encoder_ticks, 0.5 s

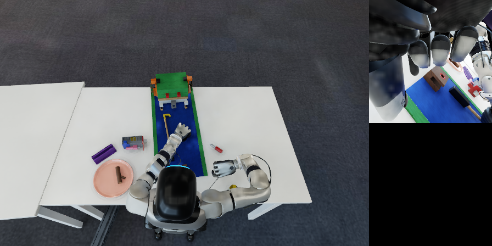R joints -51 -84 87 7 -101 -6 -82, 215 -184 88, 46 30 -84, 54 -84 -1, 35, tips -14 -73 126, -14 -121 125, -1 -83 78, 13 -85 73, 29 -88 66. L joints -51 -2 -30 64 75 6 -7, 418 -20 16, 11 -24 -97, 88 -44 20, 12, tips 22 79 130, 20 103 129, 19 80 82, 32 83 74, 44 86 63. Camera -161 -29 1119, 51 1 -86, 5 -100 2
1465,1097,3043,2129,898,1976,1112,35,-14,-73,126,-14,-121,125,-1,-83,78,13,-85,73,29,-88,66,1472,2022,1705,2776,2901,2122,1967,12,22,79,130,20,103,129,19,80,82,32,83,74,44,86,63

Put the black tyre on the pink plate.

1427,1088,3082,2124,921,1999,1121,33,-14,-73,126,-14,-122,125,-1,-83,78,13,-85,73,29,-88,66,1472,2022,1705,2776,2901,2122,1967,0,22,79,130,20,103,129,19,80,82,32,83,74,44,86,63
